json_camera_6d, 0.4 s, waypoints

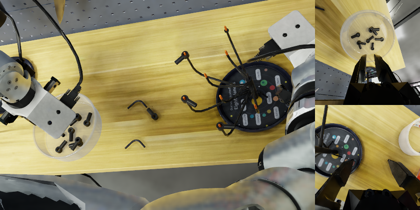R 231 -44 729, 13 -4 99, 82 -56 -13, 82. L -186 19 810, 20 35 91, -59 79 -17, 18. Camera 697, -33 -40 -85
{"right": {"position": [0.231, -0.044, 0.729], "rotation": [-0.564, -0.825, 0.042, 0.815, -0.564, -0.130], "gripper": 0.082}, "left": {"position": [-0.186, 0.019, 0.810], "rotation": [0.781, 0.504, -0.369, -0.591, 0.788, -0.174], "gripper": 0.018}}

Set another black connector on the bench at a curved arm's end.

{"right": {"position": [0.232, -0.041, 0.730], "rotation": [-0.555, -0.830, 0.060, 0.819, -0.558, -0.136], "gripper": 0.082}, "left": {"position": [-0.196, 0.024, 0.819], "rotation": [0.794, 0.495, -0.353, -0.575, 0.799, -0.173], "gripper": 0.017}}
